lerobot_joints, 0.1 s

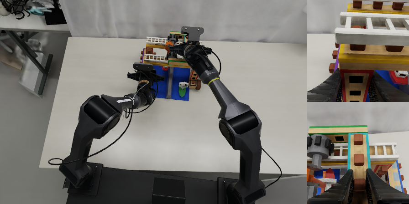R joints 31 127 -116 -28 48 41, 542 -63 221, 71 2 -71, 3 -100 1, 15. L joints -35 123 -65 -56 -40 32, 494 105 110, 92 3 -40, 3 -100 0, 31. Camera -38 35 950, 39 3 -92, 11 -99 2
{"right_j1.pos": 31.4, "right_j2.pos": 126.6, "right_j3.pos": -116.2, "right_j4.pos": -27.7, "right_j5.pos": 47.7, "right_j6.pos": 41.2, "right_grip.pos": 15, "left_j1.pos": -34.6, "left_j2.pos": 123.5, "left_j3.pos": -64.6, "left_j4.pos": -55.6, "left_j5.pos": -40.0, "left_j6.pos": 31.8, "left_grip.pos": 31}

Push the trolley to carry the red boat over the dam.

{"right_j1.pos": 30.7, "right_j2.pos": 125.5, "right_j3.pos": -114.3, "right_j4.pos": -27.4, "right_j5.pos": 46.4, "right_j6.pos": 40.5, "right_grip.pos": 15, "left_j1.pos": -34.6, "left_j2.pos": 123.5, "left_j3.pos": -64.6, "left_j4.pos": -55.6, "left_j5.pos": -40.0, "left_j6.pos": 31.8, "left_grip.pos": 0}
